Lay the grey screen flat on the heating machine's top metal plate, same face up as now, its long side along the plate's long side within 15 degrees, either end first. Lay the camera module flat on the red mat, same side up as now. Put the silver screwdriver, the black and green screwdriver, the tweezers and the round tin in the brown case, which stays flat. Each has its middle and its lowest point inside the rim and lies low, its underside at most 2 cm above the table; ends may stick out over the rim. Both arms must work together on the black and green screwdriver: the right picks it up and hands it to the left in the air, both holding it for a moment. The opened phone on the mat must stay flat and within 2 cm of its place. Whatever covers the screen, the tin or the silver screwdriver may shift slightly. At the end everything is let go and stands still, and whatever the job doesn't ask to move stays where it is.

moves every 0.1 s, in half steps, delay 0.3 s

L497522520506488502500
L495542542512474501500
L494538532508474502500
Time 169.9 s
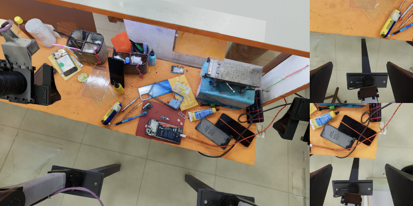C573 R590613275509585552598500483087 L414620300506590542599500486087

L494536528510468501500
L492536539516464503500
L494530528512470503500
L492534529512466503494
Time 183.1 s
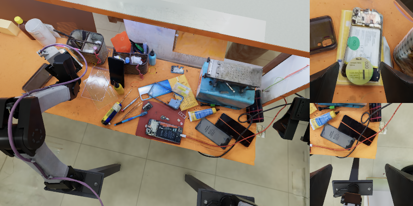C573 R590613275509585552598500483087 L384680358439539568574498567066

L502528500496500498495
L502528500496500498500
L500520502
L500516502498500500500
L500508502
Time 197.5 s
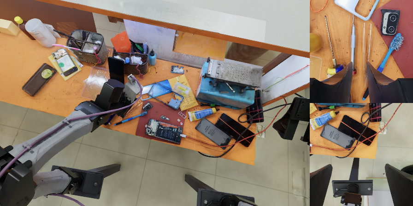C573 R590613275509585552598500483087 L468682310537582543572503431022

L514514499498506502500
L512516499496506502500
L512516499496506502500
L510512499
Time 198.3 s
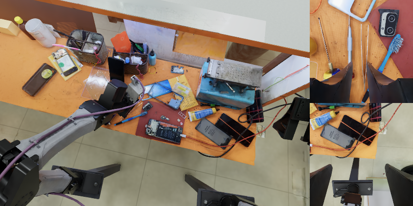C573 R590613275509585552598500483087 L470685310537584540571503429022

hold
hold
hold
L504504498500498500500
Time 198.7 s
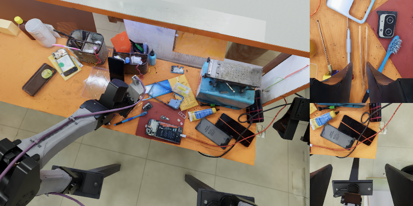C573 R590613275509585552598500483087 L470685310538583540570503429022

L510508495500496498500
L506514494498496500500
L498522492494494502500
L489538489490494507500
L485550485487494509500
L485550485487494509500
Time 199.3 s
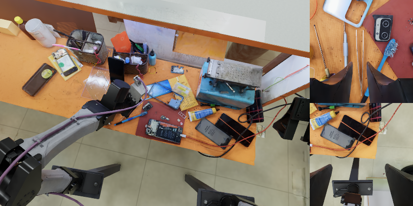C573 R590613275509585552598500483087 L472685310539583540569502428022

L485544485489494509500
L487528489492494506500
L490516493496494504500
L490516493496494504500
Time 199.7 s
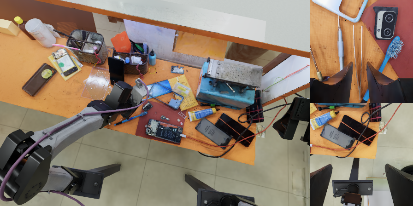C573 R590613275509585552598500483087 L471692308536586535569501428022

L490516493496496504500
L490516493496496504478
L488516493496496504478
L487516491496496504492
L487516491496496504492
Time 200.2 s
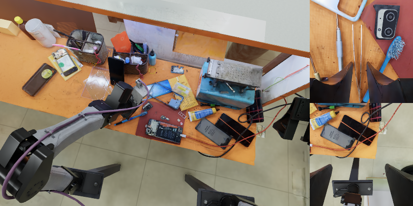C573 R590613275509585552598500483087 L472692308536587535570500428016

L487516491496496504492
L487516491496496504492
L487516491496496504492
L485490487498498502492
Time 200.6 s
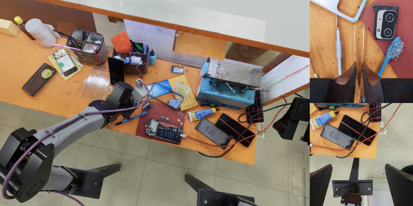C573 R590613275509585552598500483087 L472692308536587535570500428009

L483464483502498502492
L481438479506498500492
L485414485512500493492
L498388498510500493492
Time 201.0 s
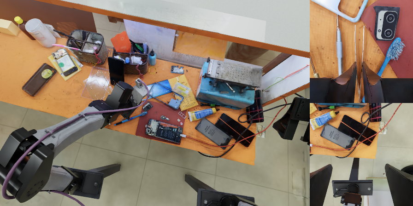C573 R590613275509585552598500483087 L471692308535587535571500429009

L504376506504500498492
L515396521508500496492
L522416533517500489492
L515440519513502489492
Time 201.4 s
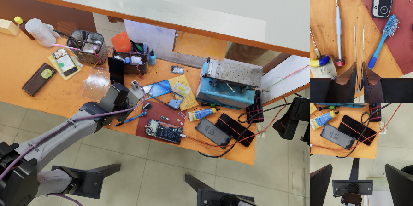C573 R590613275509585552598500483087 L466686301531590530571499430009

L511448513511502491492
L511448515511502491492
L513446515513502491492
L513454515511502491492
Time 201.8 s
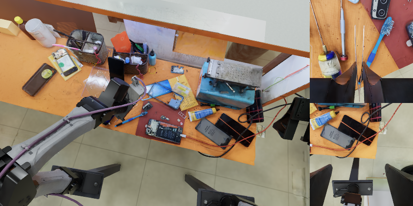C573 R590613275509585552598500483087 L467681303530590530571500430009

L509470510508502494492
L504490502
hold
hold
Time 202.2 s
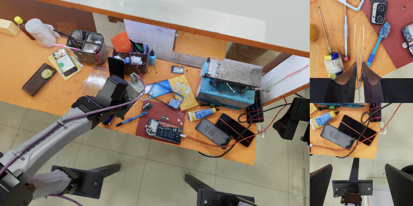C573 R590613275509585552598500483087 L469675305533588535571501430009

L470500502502498500492
L440500506504496498492
L416504503504494498492
L434514498
L440520496498498498492
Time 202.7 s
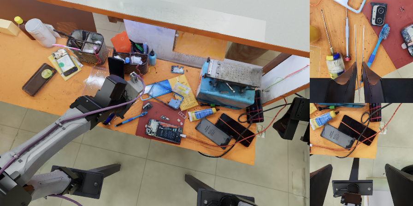C573 R590613275509585552598500483087 L467673306534587537572502430009

L432520494498498498492
L416520495500496496492
L414516497502498496492
L416518499500498496492
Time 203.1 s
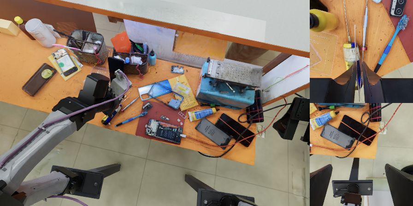C573 R590613275509585552598500483087 L456671307533585541575503434009

L420520501500500496492
L422520501500502496492
L422522501500502498492
L424520503
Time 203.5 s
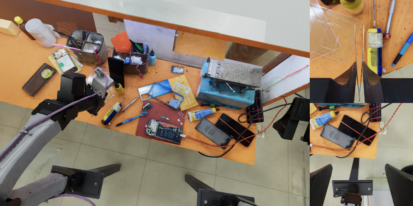C573 R590613275509585552598500483087 L440671310531584545579504439009

L426522506498504498492
L427522512498504496492
L429520520498504496492
L430512530500504496492
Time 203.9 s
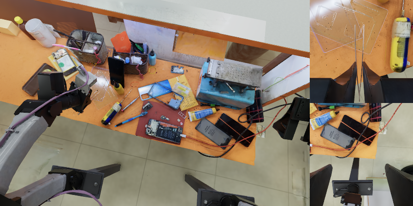C573 R590613275509585552598500483087 L426671312529583548581505442009

L430510536502504498492
L430512538
L430514536502504498492
L430514538
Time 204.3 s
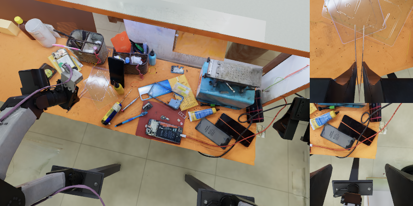C573 R590613275509585552598500483087 L412672316528583549582506444009

L430514536502502496492
L430514538
L428516536502502496492
L430516538502502498492
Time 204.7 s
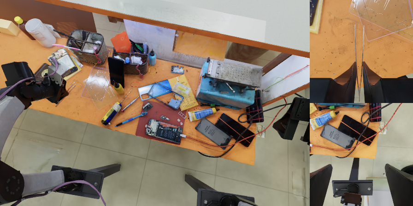C573 R590613275509585552598500483087 L399672323526582551583508445009

L428516536
L428518538502500496492
L426520538
L428522536502500496492
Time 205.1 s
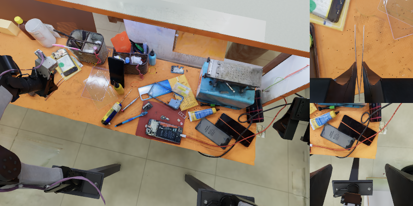C573 R590613275509585552598500483087 L387672329524582552584510446009

L426522536
L428522536502500496492
L426522536
L426524536502498496492
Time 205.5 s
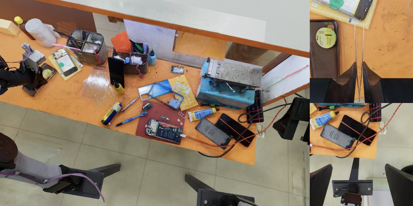C573 R590613275509585552598500483087 L374671336523581554584512448009

L426524536
L438546528498498492492
L449562521493500488492
L463574512491500487492
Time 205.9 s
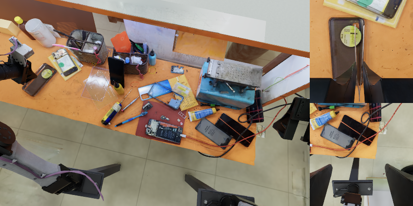C573 R590613275509585552598500483087 L361671343520581556585514449009

L475564510493500488492
L488556501495500488492
L498550496495500488492
L502552494493500488492
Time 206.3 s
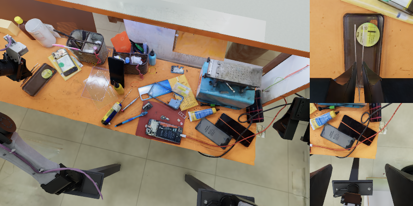C573 R590613275509585552598500483087 L352676347521582554586511450009

L502554494493500488492
L500554494493500488492
L502550492493500488492
L502550492495500488492
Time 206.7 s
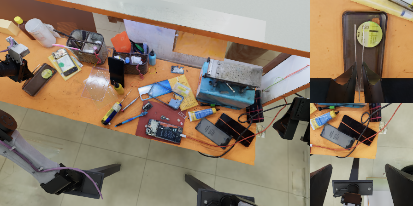C573 R590613275509585552598500483087 L352680347522582552586509449009

L502548492495500490492
L502546492495500490492
L502544492495500490492
L502544492495500490492
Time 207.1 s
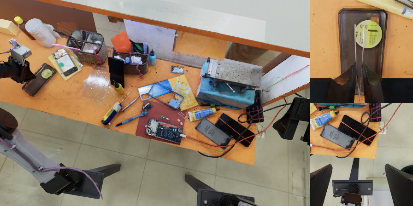C573 R590613275509585552598500483087 L352683347523583551586507449009

L500540494495500490492
L502538494495500490492
L500536494497500490492
L502528494498498492492
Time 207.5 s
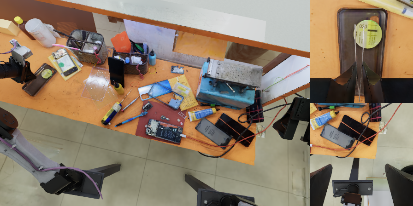C573 R590613275509585552598500483087 L352684347524583550586506449009

L500516496
L502508498
L504508498
L502508498
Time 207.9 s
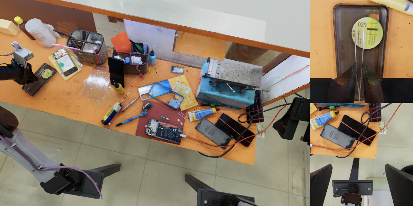C573 R590613275509585552598500483087 L352688346526583549586503449009

L502508496
L504508496
L502508496
L502504498
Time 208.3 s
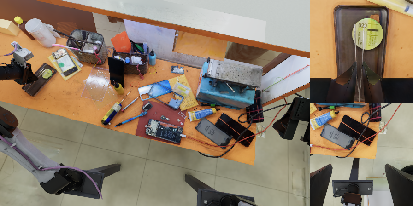C573 R590613275509585552598500483087 L352688347527583550586503449009

hold
hold
hold
hold
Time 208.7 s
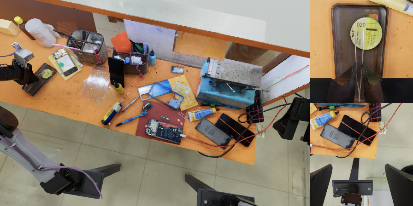C573 R590613275509585552598500483087 L352688346527583549586502449009

L500500500500500500514
L500500500500500500508
L500500500500502500506
hold
hold
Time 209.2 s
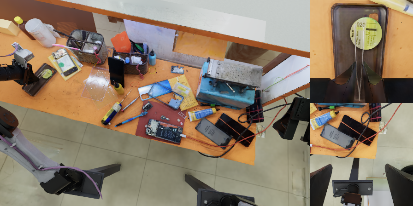C573 R590613275509585552598500483087 L352689346527583549586502450015

hold
hold
hold
hold
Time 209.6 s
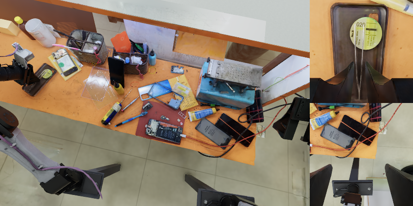C573 R590613275509585552598500483087 L352689346527583549586501450018

L494452506508500508500
L491408513517500513500
L510378505521502517500
L528352498525504521500
L553376485519504517500
L571422476511506511500
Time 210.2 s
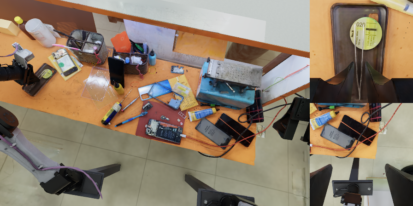C573 R590613275509585552598500483087 L352687346527583549586502449018

L586468469500506504500
L590488465496506502500
L584484463496502504500
L580472463498502506500
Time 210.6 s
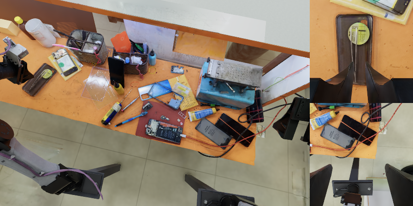C573 R590613275509585552598500483087 L359673343523580556584512448018

L580468465500502506500
L578472465498502506500
L578478463498500506500
L578480461498500506500
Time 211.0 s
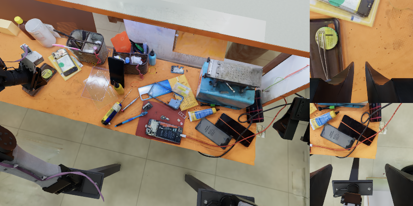C573 R590613275509585552598500483087 L374675336528582551582507443018

L578480459498500506500
L576480461498500506500
L576482461498500506505
L576486461498498506505
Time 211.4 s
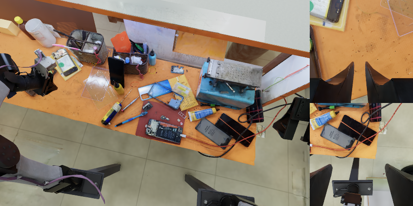C573 R590613275509585552598500483087 L387674329530583547580505440018

L576488461498498506500
L576488461498498506500
L574488462498498504500
L574488462498498504500
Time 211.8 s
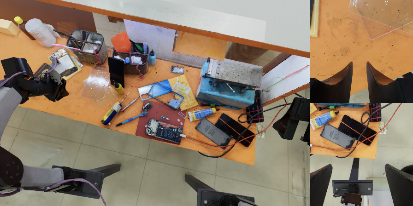C573 R590613275509585552598500483087 L401674322532584543577503437022

L574490467
L578490471502498504500
L579492473
L579492479502496502500
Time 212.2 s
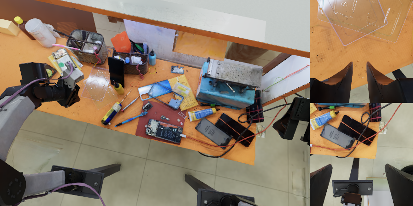C573 R590613275509585552598500483087 L415675316533586539575501434022

L579492487504494500500
L578492491506494500500
L578492495506494500500
L578490501508494500500
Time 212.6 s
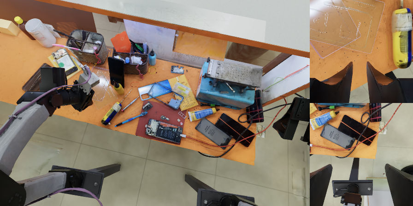C573 R590613275509585552598500483087 L429675313535586537572501431022

L579490507510494499500
L577496511510494497500
L577500515508494498500
L575500520508492498500
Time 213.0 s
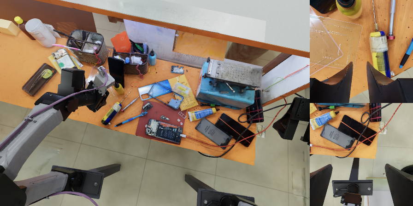C573 R590613275509585552598500483087 L444674313538584539570501428022

L578496525510494499500
L580486533514494497500
L576482537516494497500
L554482531512492497500
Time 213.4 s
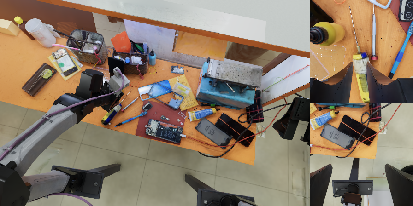C573 R590613275509585552598500483087 L458677314541582540568501426022

L531498522506490502500
L517508517502492504500
L513514513502492504500
L513510513504494504500
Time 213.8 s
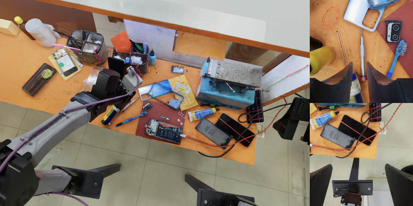C573 R590613275509585552598500483087 L469678317543580541567502425022

L513502513504494504500
L511502511504496504500
L511498513506496502500
L513496515506496502500
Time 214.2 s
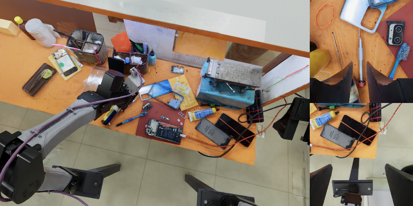C573 R590613275509585552598500483087 L470683317541583538567501426022

L513498515506496502500
L513498513506496504500
L513488515508494502500
L513482517508494502500
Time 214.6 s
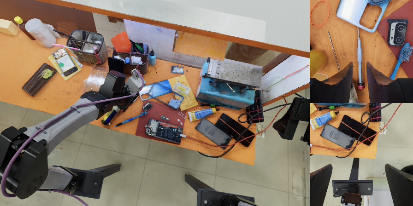C573 R590613275509585552598500483087 L470686316540584536567500426022

L511480519510494499500
L509480517510496499500
L509482513508496500500
L509482513508496502500
